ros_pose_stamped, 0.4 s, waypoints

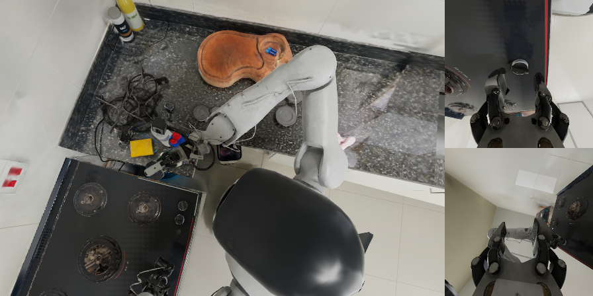R 403 61 380, 37 91 18, 24 10 -97, 54. L 205 428 22, -1 -2 -100, -100 -8 1, 54. Camera 197 -8 1010, 11 -17 -98, -83 -56 0
right_pose: {position: {x: 0.4029, y: 0.0607, z: 0.3795}, orientation: {x: -0.637, y: 0.066, z: -0.216, w: 0.737}}
right_gripper: {position: 0.0542}
left_pose: {position: {x: 0.2048, y: 0.4275, z: 0.0225}, orientation: {x: 0.736, y: -0.677, z: 0.003, w: 0.008}}
left_gripper: {position: 0.0541}

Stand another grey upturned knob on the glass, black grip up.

right_pose: {position: {x: 0.4029, y: 0.0607, z: 0.3795}, orientation: {x: -0.636, y: 0.066, z: -0.217, w: 0.737}}
right_gripper: {position: 0.0545}
left_pose: {position: {x: 0.2650, y: 0.3342, z: 0.1317}, orientation: {x: 0.698, y: -0.677, z: 0.191, w: 0.134}}
left_gripper: {position: 0.0549}
